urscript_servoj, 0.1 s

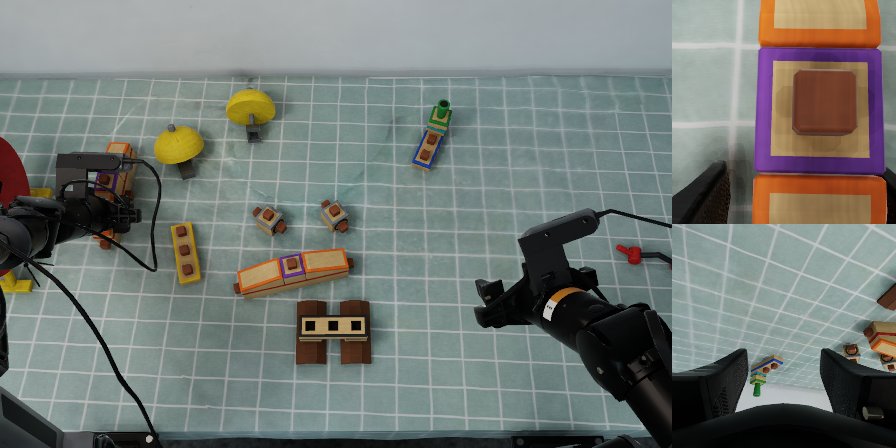R joints 21 54 -31 -2 36 3, 225 -213 150, 53 20 -82, -35 94 0, 58. L joints 12 105 -45 -63 11 74, 380 356 21, 50 -2 -86, -3 -100 0, 55. Camera -7 -3 852, 40 0 -92, 1 -100 0
servoj([0.3580, 0.9425, -0.5345, -0.0276, 0.6244, 0.0446]) # right
rq_move(106) # right
servoj([0.2142, 1.8298, -0.7938, -1.0957, 0.1938, 1.2851]) # left
rq_move(114) # left

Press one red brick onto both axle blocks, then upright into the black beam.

rq_move(102) # right
servoj([0.2085, 1.8428, -0.7962, -1.1546, 0.1923, 1.3553]) # left
rq_move(112) # left
